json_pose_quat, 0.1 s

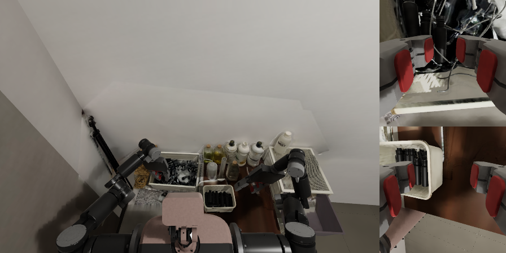R 355 -334 154, 4 37 -93, 0 -93 -37, 95. L 493 184 35, 3 -12 -99, -23 -97 11, 42. Camera -126 -27 1223, 69 2 -73, 0 -100 -2
{"right": {"position": [0.355, -0.334, 0.154], "rotation": [0.188, -0.982, 0.006, -0.020], "gripper": 0.095}, "left": {"position": [0.493, 0.184, 0.035], "rotation": [0.059, 0.991, -0.116, 0.020], "gripper": 0.042}}

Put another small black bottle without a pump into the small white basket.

{"right": {"position": [0.353, -0.335, 0.152], "rotation": [0.186, -0.982, 0.004, -0.017]}, "left": {"position": [0.491, 0.180, 0.026], "rotation": [0.061, 0.991, -0.118, 0.025], "gripper": 0.037}}
